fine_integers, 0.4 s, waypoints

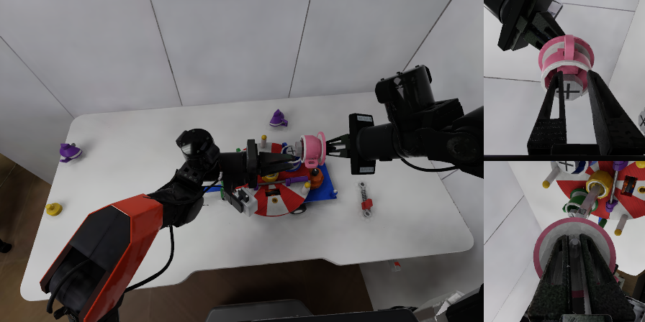R 338 -142 262, 45 42 -79, -88 6 -47, 7. L 319 -49 254, -4 -100 3, -10 -3 -99, 18. Camera 73 61 688, 51 -5 -86, -9 -100 0
33785,-14214,26248,-17926,17068,-509,731,31877,-4859,25421,560,-21168,21824,1811

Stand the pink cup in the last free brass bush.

33802,-14205,26236,-17927,17068,-513,0,31259,-5047,25886,210,-21034,21825,1755
